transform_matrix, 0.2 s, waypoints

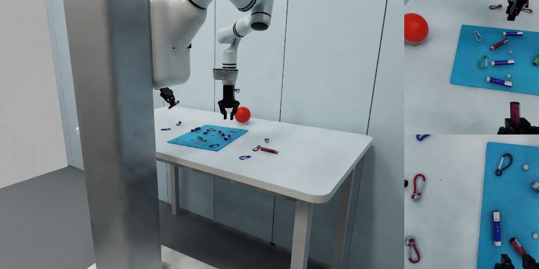R 335 -74 93, 1 0 -100, -19 98 0, 22. L 316 219 119, 12 -54 -83, -97 -26 3, 12. Camera -765 -737 390, 78 57 -28, 59 -81 -1
right matrix: -0.981 -0.195 0.012 0.335 -0.195 0.981 0.000 -0.074 -0.012 -0.002 -1.000 0.093; gripper: 0.022
left matrix: 0.231 -0.965 0.122 0.316 -0.800 -0.259 -0.541 0.219 0.554 0.028 -0.832 0.119; gripper: 0.012

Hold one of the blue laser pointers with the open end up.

right matrix: -0.973 -0.229 0.000 0.335 -0.229 0.973 0.005 -0.079 -0.002 0.004 -1.000 0.050
left matrix: 0.378 -0.926 0.004 0.364 -0.926 -0.378 -0.002 0.286 0.003 -0.003 -1.000 0.044; gripper: 0.000
